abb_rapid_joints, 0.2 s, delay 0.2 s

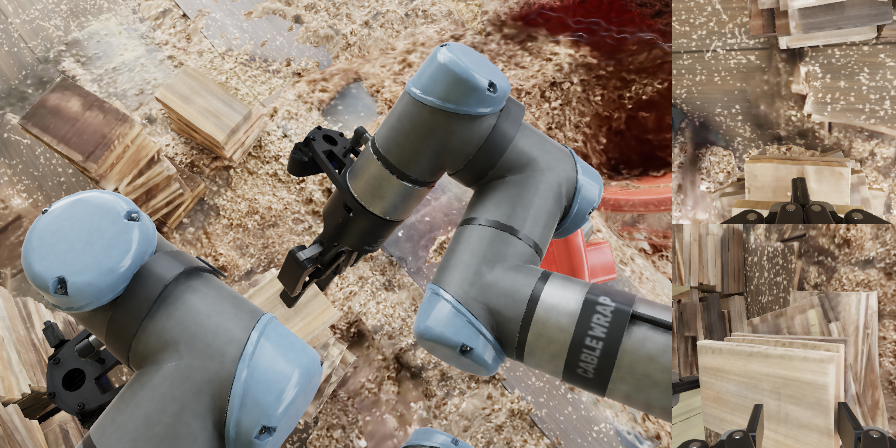R joints -32 -111 -92 -51 124 30, 349 308 211, -35 51 -79, 42 -67 -61, 53. L joints -40 -66 -122 -87 96 -74, 268 426 210, -13 1 -99, 82 56 -10, 0. Camera 194 281 811, 37 -3 -93, -9 -100 0
T_ROB_R: MoveAbsJ [-32.4,-111.1,-91.5,-50.6,124.3,29.6], vmax, fine, tool0;
T_ROB_R: g_MoveTo 52.9;
T_ROB_L: MoveAbsJ [-39.7,-65.7,-121.8,-87.1,96.0,-74.4], vmax, fine, tool0;
T_ROB_L: g_MoveTo 0.0;

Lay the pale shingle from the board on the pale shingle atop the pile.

T_ROB_R: MoveAbsJ [-30.7,-112.5,-93.4,-46.2,124.6,31.2], vmax, fine, tool0;
T_ROB_R: g_MoveTo 52.0;
T_ROB_L: MoveAbsJ [-37.0,-65.2,-125.5,-83.7,96.0,-71.7], vmax, fine, tool0;
